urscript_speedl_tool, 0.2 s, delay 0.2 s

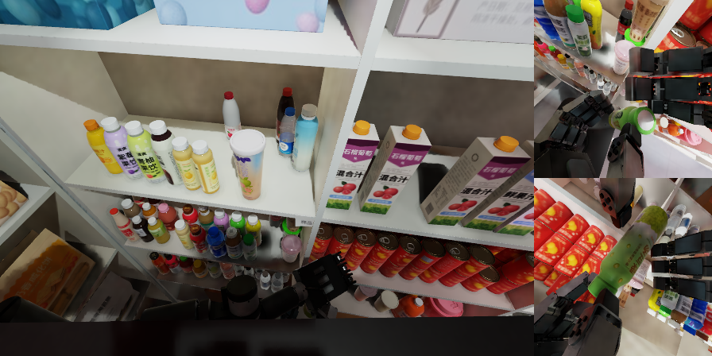R 166 873 204, 49 9 87, 87 6 -49, 72, tips -112 -55 137, -128 -135 141, -104 -157 137, -80 -175 129. L 167 777 223, -26 96 11, 42 1 91, 0, tips -112 71 127, -113 117 128, -52 83 92, -31 102 84. Base. Camera 951, 0 74 68, 100 0 0

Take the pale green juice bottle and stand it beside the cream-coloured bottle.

speedl(in_tool([0.000, 0.002, -0.025, 0.00, 0.00, 0.00]), a=5) # right
rq_move(96) # right
set_thumb([0.000, 0.000, 0.000]) # right
set_index([0.000, 0.000, 0.000]) # right
set_middle([0.000, 0.000, 0.000]) # right
set_ring([0.000, 0.000, 0.000]) # right
speedl(in_tool([0.000, 0.000, 0.000, 0.00, 0.00, 0.00]), a=5) # left
rq_move(255) # left
set_thumb([0.000, 0.000, 0.000]) # left
set_index([-0.003, 0.003, -0.005]) # left
set_middle([0.000, 0.000, 0.000]) # left
set_ring([0.000, 0.000, 0.000]) # left
set_base([0.000, 0.000, 0.00])
